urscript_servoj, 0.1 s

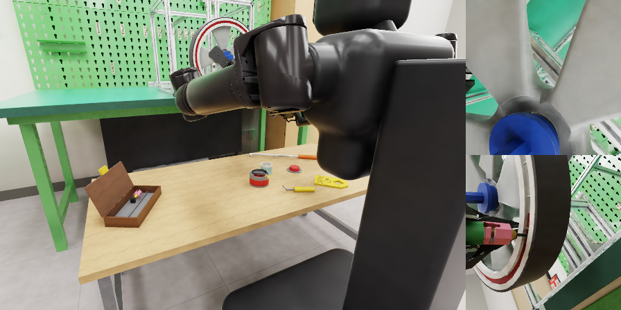R joints -77 -43 99 -87 163 16 41, 628 -54 50, 69 58 43, -6 64 -77, 22. L joints -75 22 -75 -84 113 -21 43, 712 -9 88, 96 -25 -10, -10 -69 71, 4. Camera -348 493 120, 85 -42 -33, -44 -90 0
servoj([-1.3521, -0.7443, 1.7285, -1.5111, 2.8466, 0.2841, 0.7201]) # right
rq_move(205) # right
servoj([-1.3102, 0.3797, -1.3057, -1.4690, 1.9660, -0.3613, 0.7431]) # left
rq_move(247) # left

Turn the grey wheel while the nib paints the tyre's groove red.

rq_move(235) # right
servoj([-1.2967, 0.4078, -1.3046, -1.4901, 1.9577, -0.3781, 0.7424]) # left
rq_move(246) # left
